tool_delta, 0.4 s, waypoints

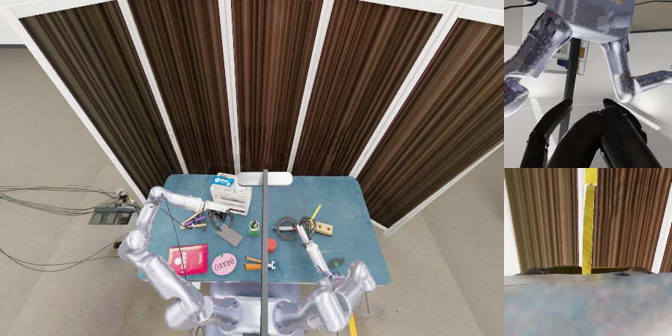R 323 1064 493, 64 2 76, -76 3 64, 6, tips -11 100 104, -30 104 136, -31 74 86, -43 74 67, -58 71 57. L -116 882 361, 43 18 -89, 87 17 46, 31, tips 20 95 118, 44 117 142, 34 77 77, 47 83 63, 62 81 51. Camera 1289, 0 79 62, 100 0 0

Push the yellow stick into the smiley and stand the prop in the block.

R501495519503508499494t500500500i500500500 L500500500500500500505t500500499i500500500
